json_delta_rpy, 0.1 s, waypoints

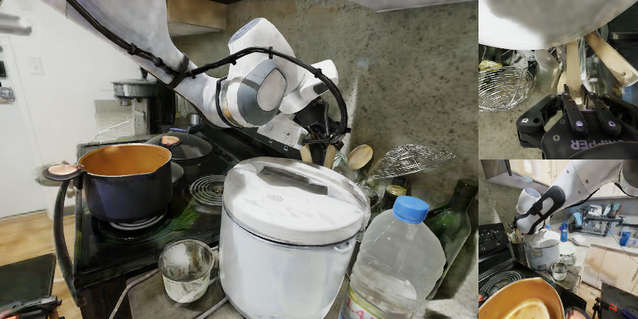R 845 -71 276, 76 -13 -63, 10 99 -8, 24. Camera 346 -405 442, 51 77 -39, 85 -52 9

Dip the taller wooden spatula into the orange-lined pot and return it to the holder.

{"arm": {"position": {"x": -1.7, "y": 1.3, "z": 1.2}, "rotation": {"roll": 0.1, "pitch": -0.1, "yaw": 0.1}, "grip": 0.00}}
